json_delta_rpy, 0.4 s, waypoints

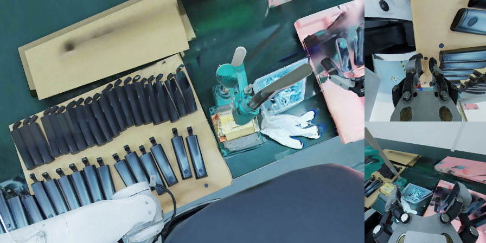R 361 -442 230, 89 37 -25, 38 -92 -1, 120. L 223 105 22, 0 -1 -100, 100 4 0, 15. Camera 191 29 1056, 20 -8 -98, -38 -92 0

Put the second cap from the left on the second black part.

{"left": {"position": {"x": 0.0, "y": 1.0, "z": -7.0}, "rotation": {"roll": 0.2, "pitch": 0.0, "yaw": -0.1}, "grip": 0.14}}
